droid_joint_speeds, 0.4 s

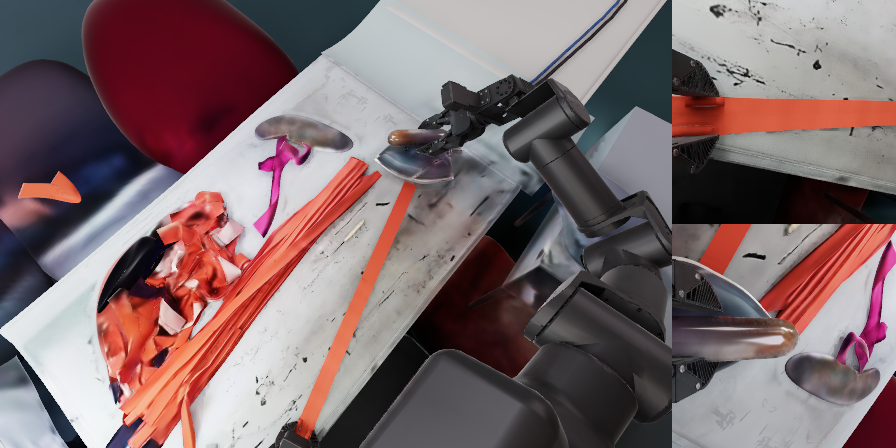R joints 10 -51 -28 -102 4 32 77, 442 -496 132, 46 34 -82, 75 -64 15, 39. L joints 46 73 -6 -157 27 52 -6, 154 144 15, 20 -47 -86, -92 -38 -1, 36. Camera 187 19 917, 28 -25 -93, -68 -74 0

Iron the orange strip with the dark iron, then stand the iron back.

[0.21, 0.03, -0.23, -0.35, -0.05, 0.02, 0.20, 1.00, 0.00, 0.00, 0.00, 0.00, 0.00, 0.00, 0.00, 0.78]
